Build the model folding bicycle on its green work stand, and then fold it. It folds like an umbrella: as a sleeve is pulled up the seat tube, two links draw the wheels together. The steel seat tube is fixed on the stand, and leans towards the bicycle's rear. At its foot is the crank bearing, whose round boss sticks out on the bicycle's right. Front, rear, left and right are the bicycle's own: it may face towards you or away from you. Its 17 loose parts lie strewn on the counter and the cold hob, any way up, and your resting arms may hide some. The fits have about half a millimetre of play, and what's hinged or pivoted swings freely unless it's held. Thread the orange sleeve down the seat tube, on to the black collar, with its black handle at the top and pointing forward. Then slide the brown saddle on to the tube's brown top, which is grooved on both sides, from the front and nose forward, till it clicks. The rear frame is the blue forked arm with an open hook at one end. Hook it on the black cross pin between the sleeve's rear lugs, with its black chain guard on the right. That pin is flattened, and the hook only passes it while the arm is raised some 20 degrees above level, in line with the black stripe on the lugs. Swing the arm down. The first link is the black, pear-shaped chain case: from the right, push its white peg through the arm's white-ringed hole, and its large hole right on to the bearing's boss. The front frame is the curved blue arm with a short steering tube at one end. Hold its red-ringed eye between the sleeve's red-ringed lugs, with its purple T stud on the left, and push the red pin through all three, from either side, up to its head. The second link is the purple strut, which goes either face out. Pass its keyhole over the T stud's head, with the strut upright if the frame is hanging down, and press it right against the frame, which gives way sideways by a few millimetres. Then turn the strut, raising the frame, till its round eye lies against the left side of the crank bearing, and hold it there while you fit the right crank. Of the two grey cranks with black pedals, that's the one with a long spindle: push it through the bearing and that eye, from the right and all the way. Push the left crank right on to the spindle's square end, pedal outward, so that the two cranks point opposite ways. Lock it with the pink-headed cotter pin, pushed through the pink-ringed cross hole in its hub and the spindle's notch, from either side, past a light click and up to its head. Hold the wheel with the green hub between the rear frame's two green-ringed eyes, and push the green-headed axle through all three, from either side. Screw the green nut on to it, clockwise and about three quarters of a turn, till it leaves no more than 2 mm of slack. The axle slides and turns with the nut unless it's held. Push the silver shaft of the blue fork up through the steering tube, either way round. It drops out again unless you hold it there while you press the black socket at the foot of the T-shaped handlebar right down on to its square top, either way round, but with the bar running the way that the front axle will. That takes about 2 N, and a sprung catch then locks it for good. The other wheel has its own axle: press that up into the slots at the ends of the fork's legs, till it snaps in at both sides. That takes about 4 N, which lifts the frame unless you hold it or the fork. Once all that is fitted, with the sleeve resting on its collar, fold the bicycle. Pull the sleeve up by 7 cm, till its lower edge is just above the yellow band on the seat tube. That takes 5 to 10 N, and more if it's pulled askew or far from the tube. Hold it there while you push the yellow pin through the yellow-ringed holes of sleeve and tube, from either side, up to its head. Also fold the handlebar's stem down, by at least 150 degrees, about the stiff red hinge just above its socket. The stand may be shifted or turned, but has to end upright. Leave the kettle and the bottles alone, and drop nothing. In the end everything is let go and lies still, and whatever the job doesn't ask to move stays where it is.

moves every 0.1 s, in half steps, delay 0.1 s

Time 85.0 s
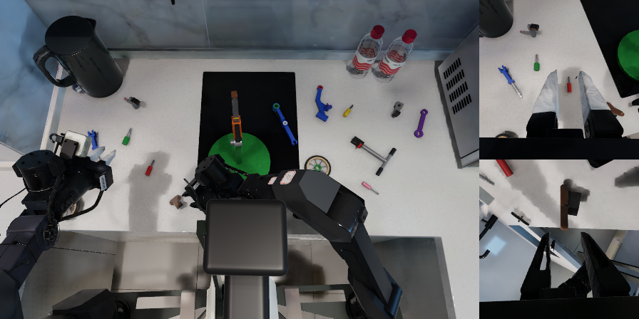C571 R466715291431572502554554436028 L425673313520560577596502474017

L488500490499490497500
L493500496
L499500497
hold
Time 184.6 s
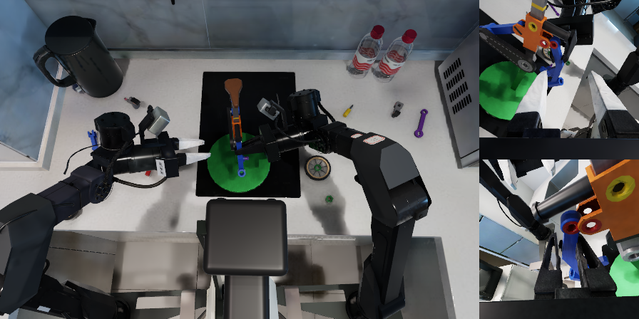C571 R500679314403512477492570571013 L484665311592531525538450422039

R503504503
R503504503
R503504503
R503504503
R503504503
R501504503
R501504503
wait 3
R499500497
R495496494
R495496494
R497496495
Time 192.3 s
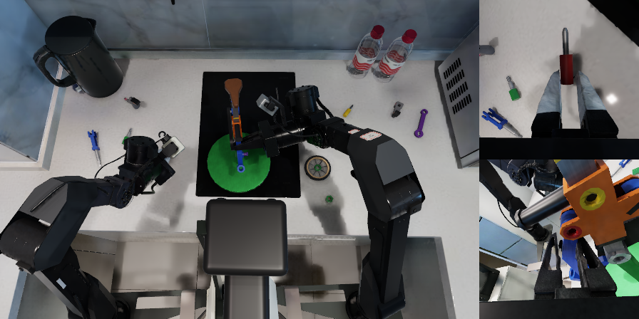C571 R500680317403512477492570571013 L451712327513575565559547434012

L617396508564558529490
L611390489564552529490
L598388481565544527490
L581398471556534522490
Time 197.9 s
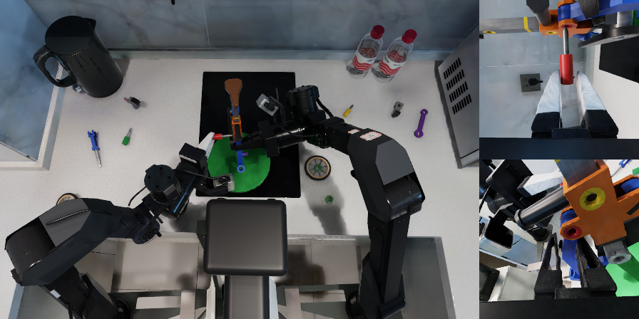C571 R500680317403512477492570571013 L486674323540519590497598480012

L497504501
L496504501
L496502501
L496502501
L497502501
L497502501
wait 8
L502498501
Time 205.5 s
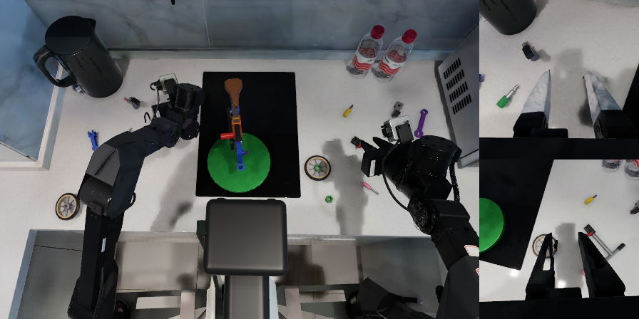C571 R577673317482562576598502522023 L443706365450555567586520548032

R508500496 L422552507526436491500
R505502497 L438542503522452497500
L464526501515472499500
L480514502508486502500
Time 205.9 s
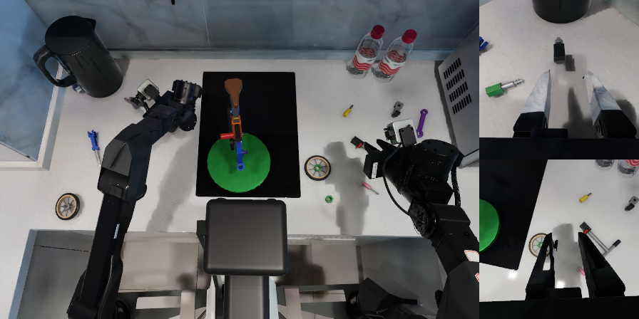C571 R579673316484562577598501520023 L430713366430549551560503580032

L494504500504494501500
hold
hold
hold
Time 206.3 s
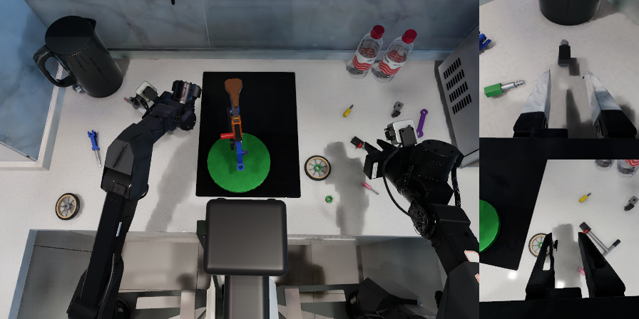C571 R579673316484562577598501519023 L427715366426547548555501583032

hold
hold
L492508506
L482518511500502500500
L466528521
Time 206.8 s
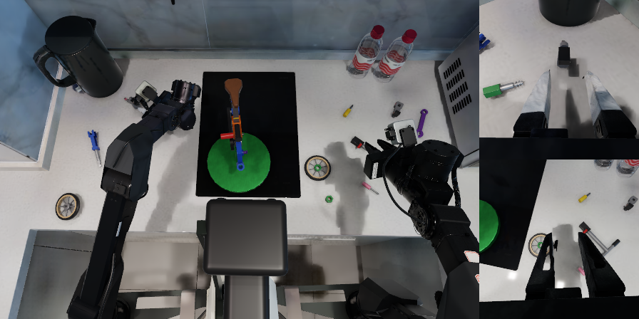C571 R579673316485562577598501519023 L426715367426547549555500583032

L455534523501502498500
L459528523
L465522516
L481514513
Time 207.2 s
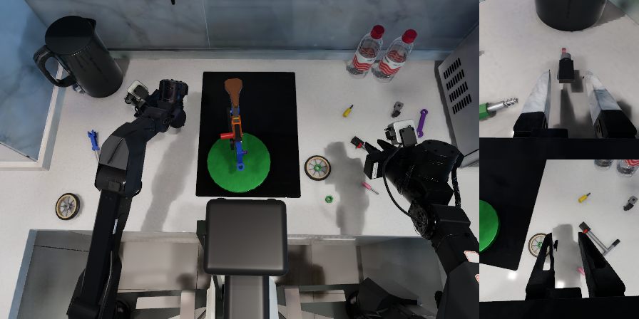C571 R579673316485562577598501519023 L419721372427547549556500583032

L491510510
L496504505
hold
L502500501500500500468
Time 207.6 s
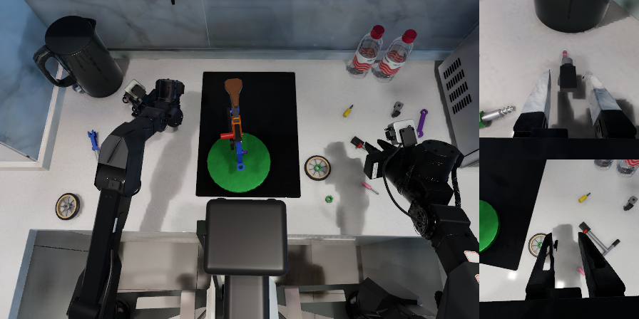C571 R579673316485562577598501519023 L417722373427547549556500583032

L502500501500500500468
L502500501500500500482
L502502501500500500486
L502502501500500500486
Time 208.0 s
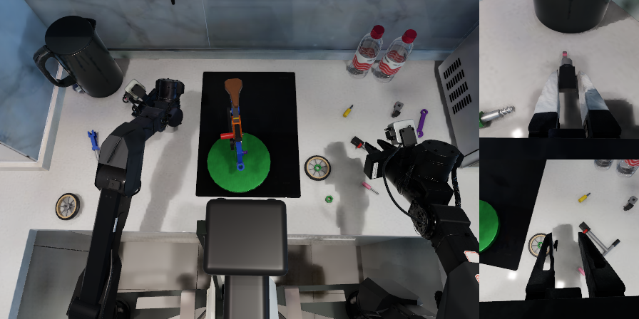C571 R579673316485562577598501519023 L417722373427547549556500583015

L502502501500502500486
hold
hold
hold
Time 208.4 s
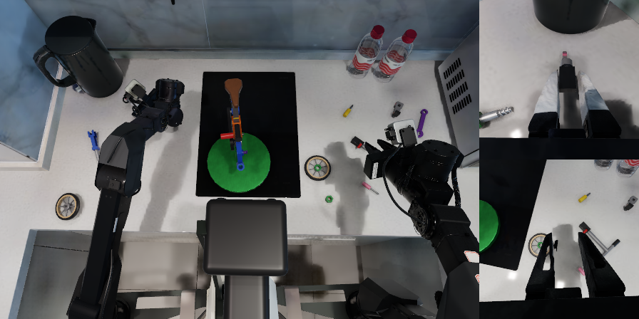C571 R579673316485562577598501519023 L417722373427547550556499583015

hold
R510506514496504499507
R521510528494508498507
R541524555487514500500
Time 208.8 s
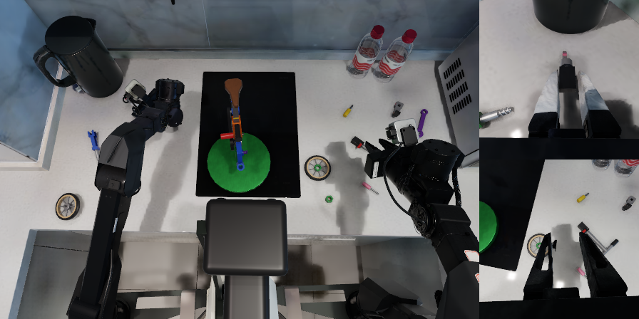C571 R580673317486562577599500517027 L417722373427547550556499583015

R557538571483520501500
R582558587479526500500
R595570591477528499500
R608584584477528501500
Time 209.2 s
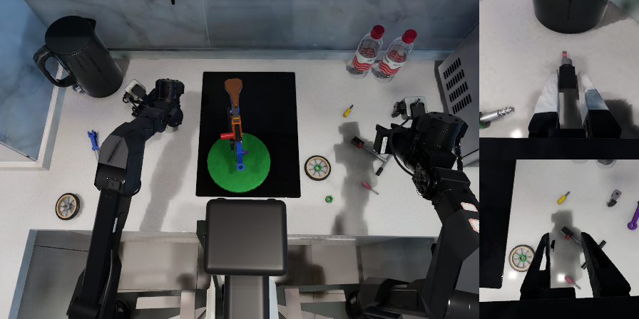C571 R593680331498569572600501503029 L417722373427547550556499583015

R611590575479528502500
R613596559480528502500
R615598549480528502500
R617604535480528502500
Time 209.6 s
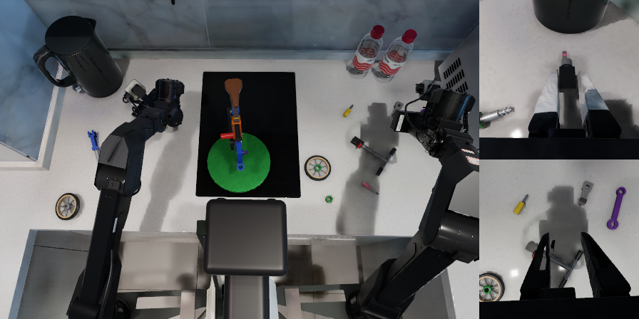C571 R611694344508577563599501486029 L417722373427547550556499583015

R616606526482526503500
R601598511484522503500
R589588503487520502500
R559562498489514501500
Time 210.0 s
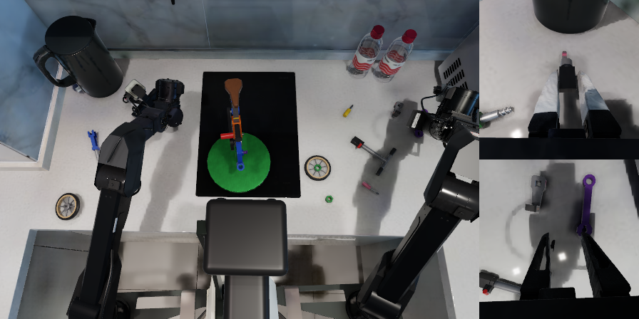C571 R635715349518585550594499467029 L417722373427547550556499583015

R538540499493508502500
R515518500
R506506502
hold
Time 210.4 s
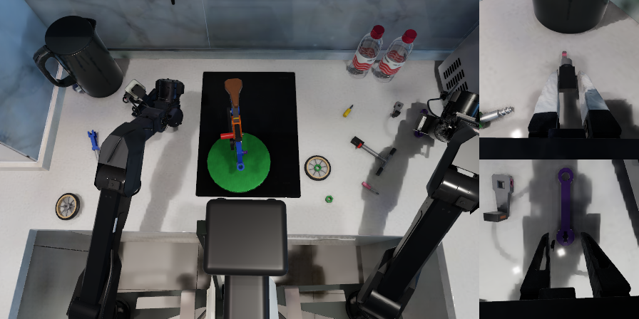C571 R642721349521586546592498462029 L417722373427547550556499583015

hold
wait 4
R500514506
R500524513
R504544520501500498500
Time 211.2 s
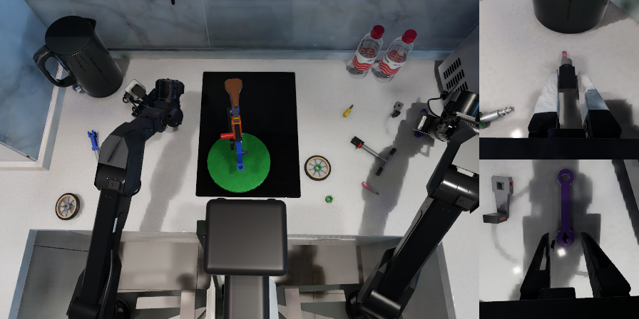C571 R642722350520587546592499462029 L417722373427547550556499583015

R507556523
R503550522
R502540520
R503522516
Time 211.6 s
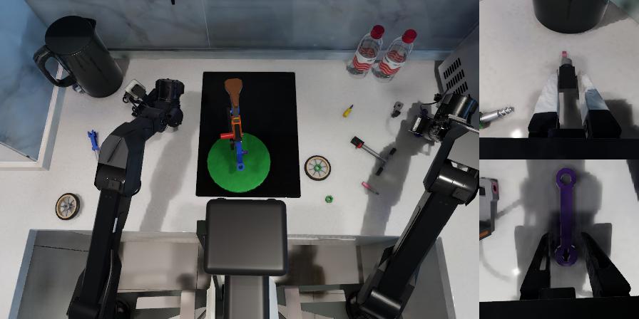C571 R644732353521587545592498461029 L417722373427547550556499583015

R500510513
R498504508
R496504505
R497504503502498501472
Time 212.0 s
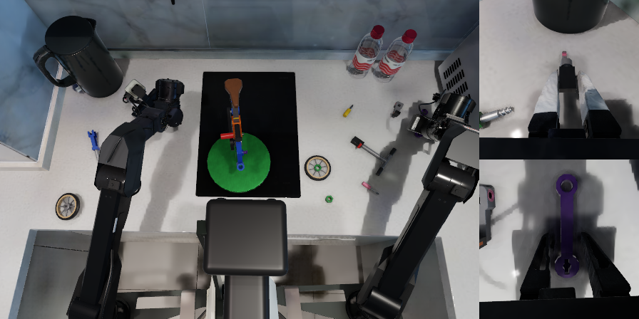C571 R644733355521586546592498461029 L417722373427547550556499583015

R497504501502500501472
R497502501500500500485
R498502499498500499490
R498502499500498500490
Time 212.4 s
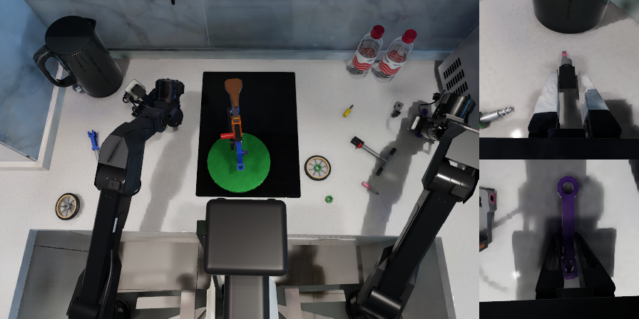C571 R644733355521586547592499461011 L417722373427547550556499583015

R498502499500498500490
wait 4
R498492499
R501484498
R493466502501502503490
R485450508503502503490
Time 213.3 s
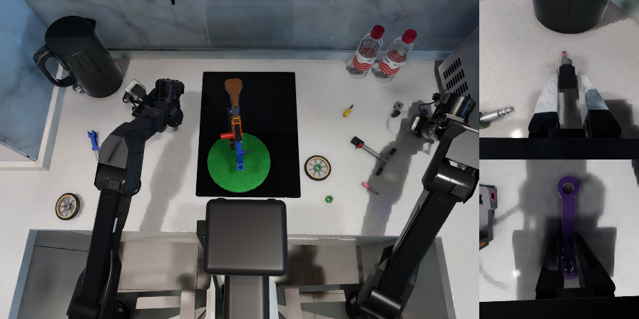C571 R644733354520586546592499461011 L417722373427547550556499583015

R464424526514506509490
R444412539520508515490
R408422546521508526490
R384436549520510536490
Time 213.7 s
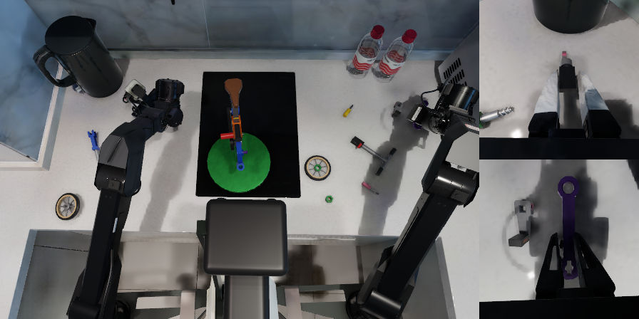C571 R636721358515584552589511456011 L417722373427547550556499583015

R362464538511510545490
R351482526503508549490
R344494509496506551490
R341498500492506552490
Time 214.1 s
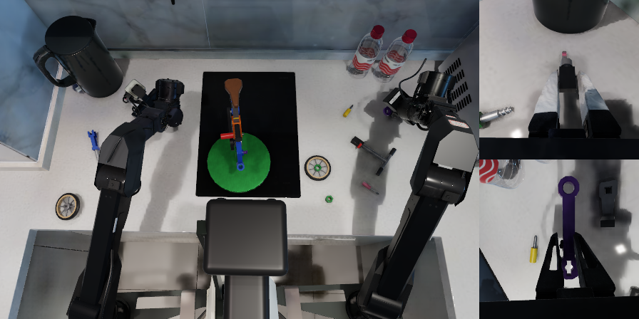C571 R610715365493582557575542449011 L417722373427547550556499583015

R340496487486506552490
R341494479482506551490
R344488469478506550490
R346486462474506550490
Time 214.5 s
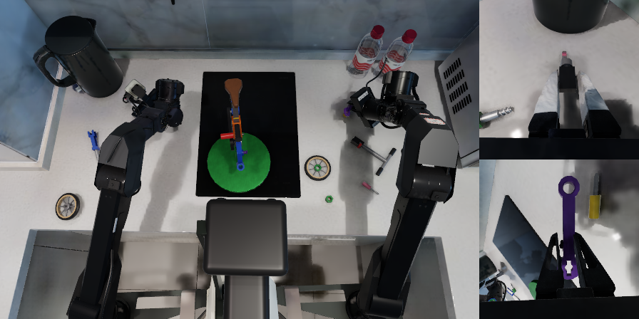C571 R580715362466580549551560438011 L417722373427547550556499583015

R349482452470504549490
R352480445467504546490
R357474434461504542490
R361470429458502541490
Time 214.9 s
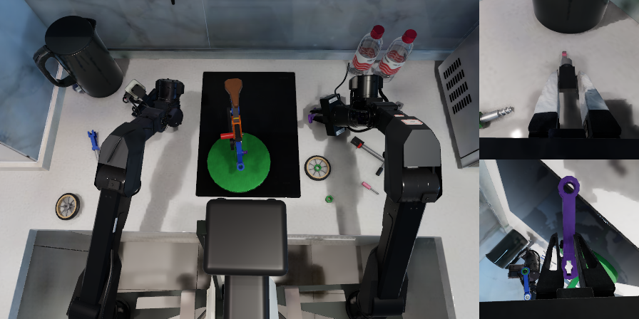C571 R551713353441573534525557421011 L417722373427547550556499583015

R367466418452500537490
R373466411451500535490
R383462406448498532490
R394460405449496528490
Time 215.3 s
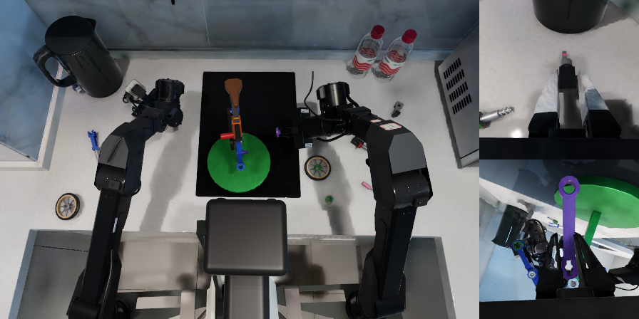C571 R525707337423563511510530405011 L417722373427547550556499583015

R417466419456496520490
R436470431464496514490
R462478454479496508490
R477484472488496505490
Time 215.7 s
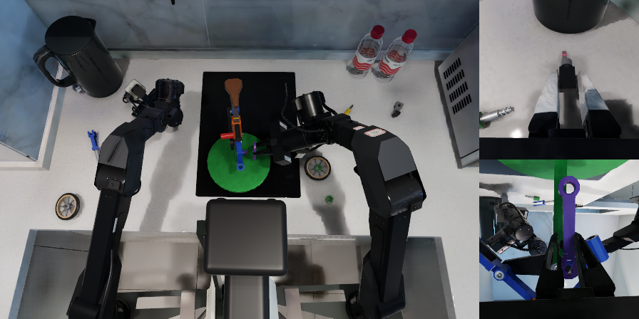C571 R510701322415553493509502400011 L417722373427547550556499583015

R489492488
R495494494
R499496497
R498494499
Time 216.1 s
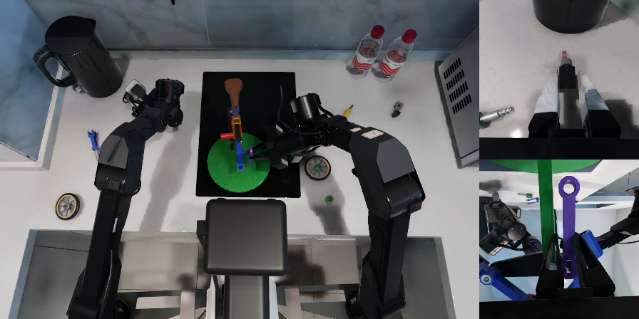C571 R508700320415551490510497401011 L417722373427547550556499583015

R498496499
R498496499
R498494499
R498494499
R498496499
R498496499
R498496499
R498494499
R498494499
R498496499
R498496499
R498494499
R498494499
R498496499
R498496499
R498494499
R498494499
R498496499
R498496499
R498494499
R498496499
R494494498504500501490
R492492499507500504490
R492492498507498504490
R494492498
R496492499
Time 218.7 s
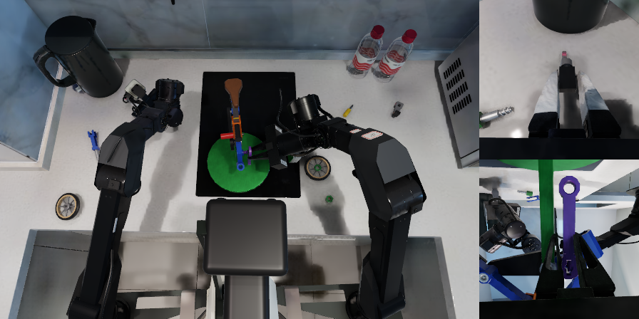C571 R508700319414550491510500401011 L417722373427547550556499583015

R496494499
R498494499
R498494499
R498494499
R498494499
R498494499
R498494499
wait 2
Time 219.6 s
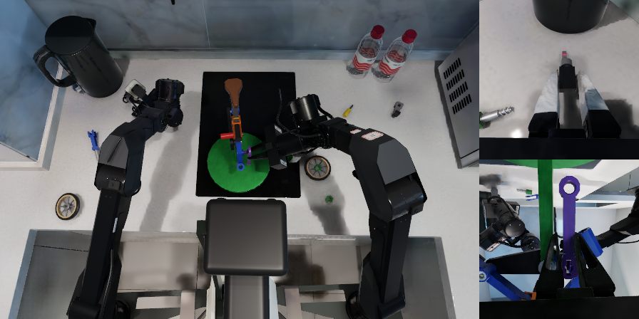C571 R507700319414550491511500401011 L417722373427547550556499583015

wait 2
R499502502
R501506503
R501506503
R501504503
R497504501
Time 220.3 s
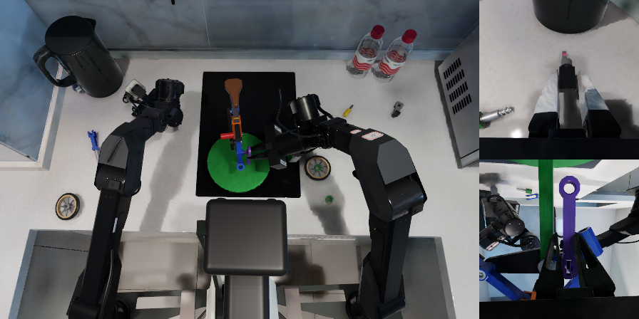C571 R507699319414550491511501401011 L417722373427547550556499583015

R494504498
R494504498
R496506499
R498502499
R498500499
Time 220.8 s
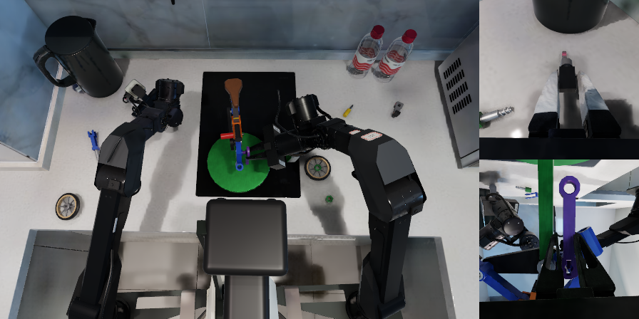C571 R506699319413549491511502401011 L417722373427547550556499583015

R496500501
R496504501
R496506501
R496506501
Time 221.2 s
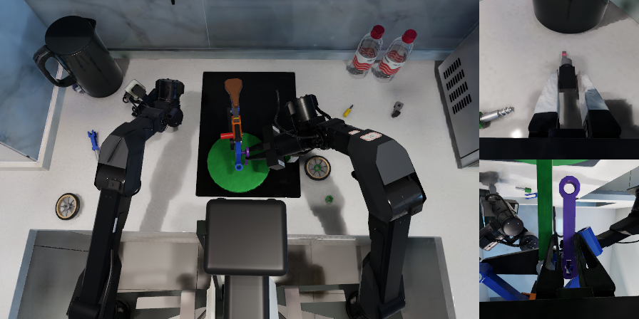C571 R506699319414549491511501401011 L417722373427547550556499583015

R496504499
R495502496
R495498496
R493496496
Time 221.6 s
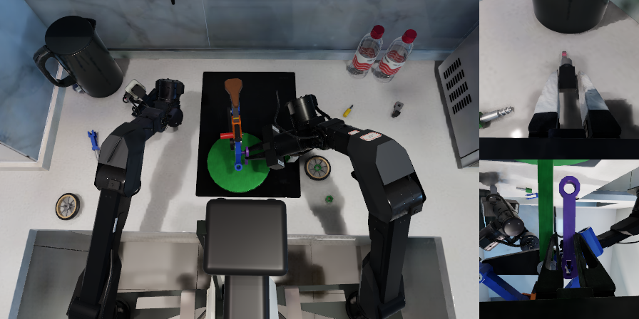C571 R506699319414550492511501401011 L417722373427547550556499583015

R491502495
R490504497
R490504497
R490502497
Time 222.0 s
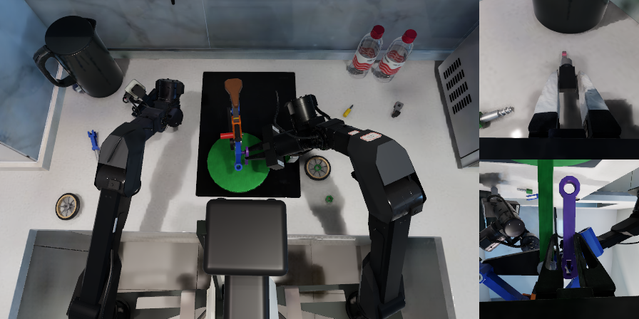C571 R506699319414550492510501401011 L417722373427547550556499583015

R490500497
R490500497
R491502495
R491502495
R490500497
R490500497
R498502499
R506502502
R508504501
R508504502
R504506501
R504504501
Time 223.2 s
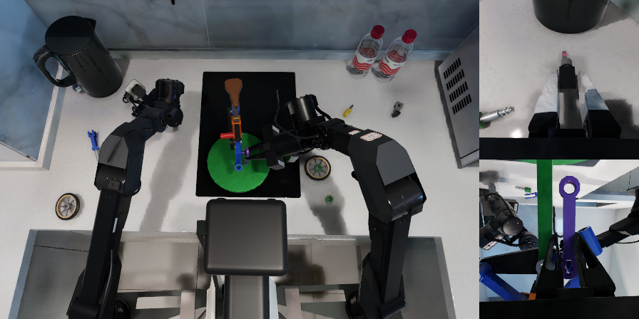C571 R506699319414550491511502401011 L417722373427547550556499583015

R504504501
R503504503
R503504503
R504506501
R504506501
R504506501
R503504503
R503504503
R503504503
R504506501
R504506501
R501504503
R501504503
R502506501
R502504501
R502504501
R502504501
R501504503
R502504501
R504504501
R502504501
R501504503
R501504503
R502504501
R504504501
R503506503497504497490
R505510504497506497490
R505510504
R506508502
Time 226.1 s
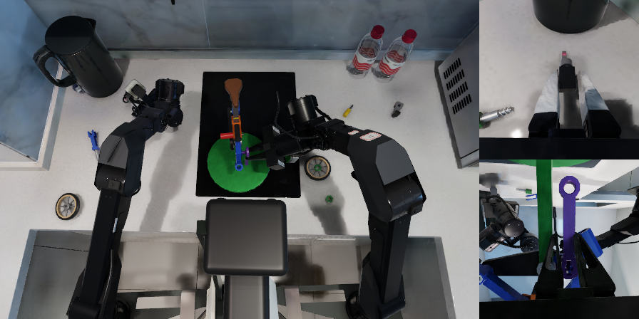C571 R506700319414550491510500401011 L417722373427547550556499583015

R505504504
R503504503
R503504503
R503504503
R503504503
R503504503
R503502503
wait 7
R496498499
R494498500
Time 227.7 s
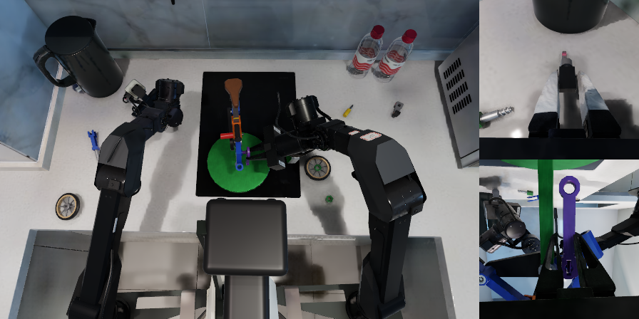C571 R507700319414550492509500400011 L417722373427547550556499583015

R492500498
R493502496
R495500496
R494494494
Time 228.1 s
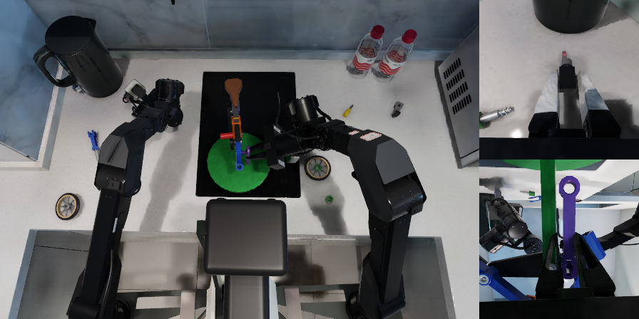C571 R507701320414551493508500400011 L417722373427547550556499583015

R493494496
R490496497
R492500498
R490500497
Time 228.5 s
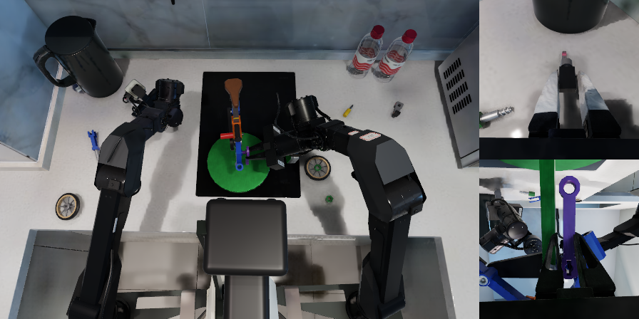C571 R506700320414551493508500400011 L417722373427547550556499583015

R492500493
R492496491
R492492493
R490490493
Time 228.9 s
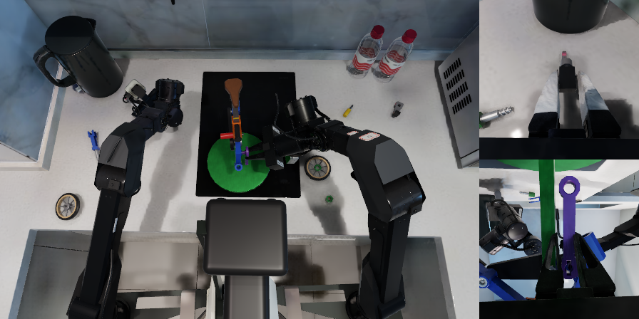C571 R506701320414551493508499400011 L417722373427547550556499583015

R487494494
R487498494
R487498494
R487494494
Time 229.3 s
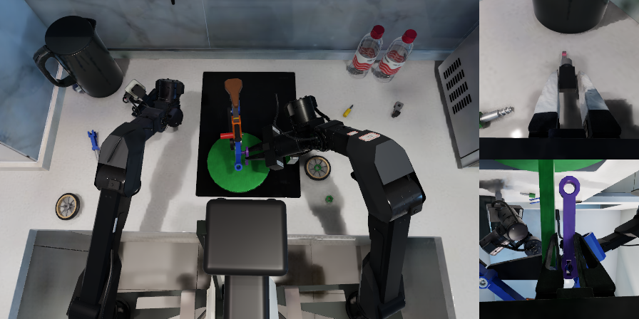C571 R506701320415551493507499400011 L417722373427547550556499583015

R487494494
R487494494
R487494494
R487494494
R487494494
R487494494
R499496497
R508498501500496500490
R508496501
R506496500502498501490
R504498499
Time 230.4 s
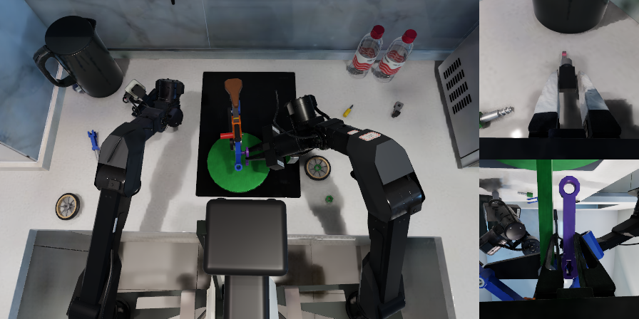C571 R506700319415551492509499400011 L417722373427547550556499583015

hold
hold
hold
hold
hold
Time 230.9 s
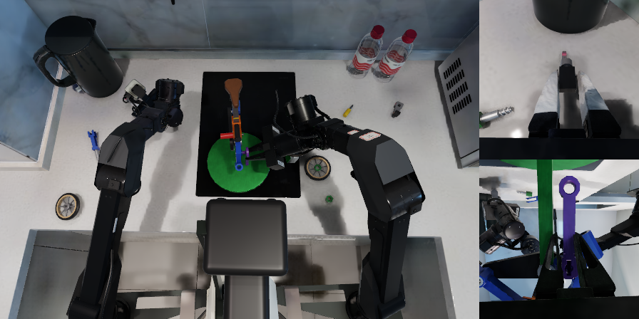C571 R506700319415551491510500401011 L417722373427547550556499583015

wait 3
R498498499
R494496498500502500490
R494500498
R494504498
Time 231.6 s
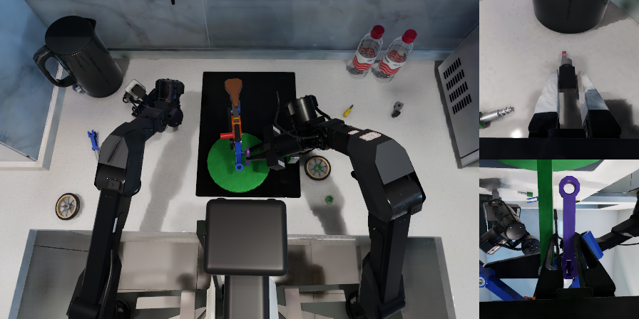C571 R506701319414551492509500400011 L417722373427547550556499583015

R495500496
R495494494
R492492498
R491492503
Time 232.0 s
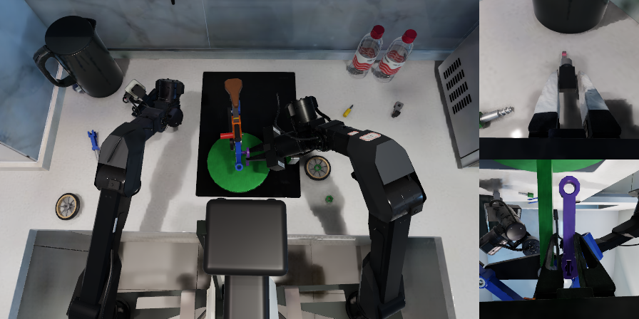C571 R506701319414551493509500400011 L417722373427547550556499583015

R491500503
R492504499
R491502495
R492498491
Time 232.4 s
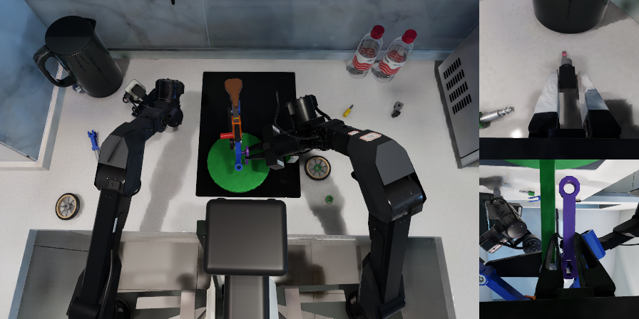C571 R506700320414551493508501400011 L417722373427547550556499583015

R490494491
R490492493
R487494494
R487498496
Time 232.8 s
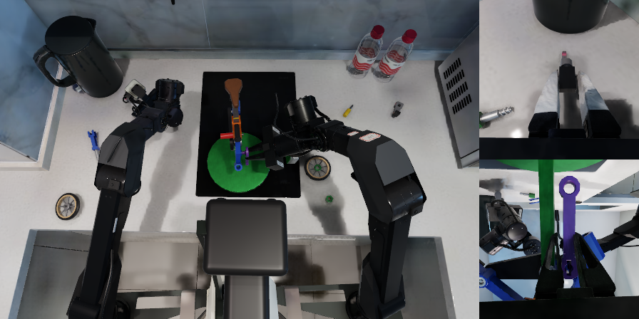C571 R506701319415552493508500400011 L417722373427547550556499583015

R487498496
R487496496
R487494496
R487494494
R487494494
R487494494
R487494494
R487496494
R498496499
R508494501
R506494500
R506496502
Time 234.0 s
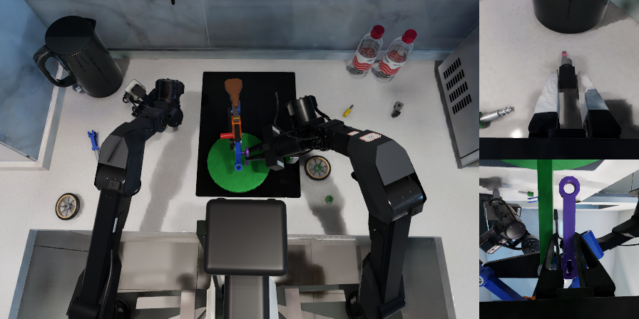C571 R506700319414551492509500400011 L417722373427547550556499583015

R503500503
hold
hold
R503500503
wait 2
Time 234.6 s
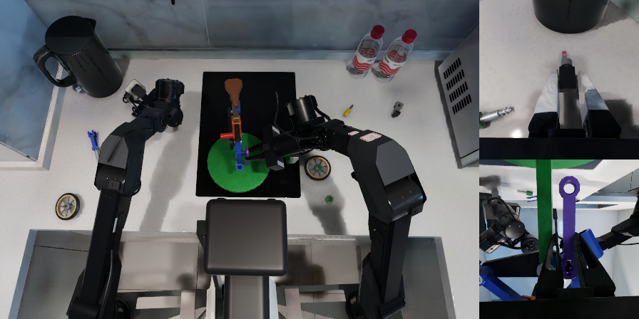C571 R506700319414551492509500400011 L417722373427547550556499583015

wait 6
R500502500500502500490
R500504500
R496508499
R495510496
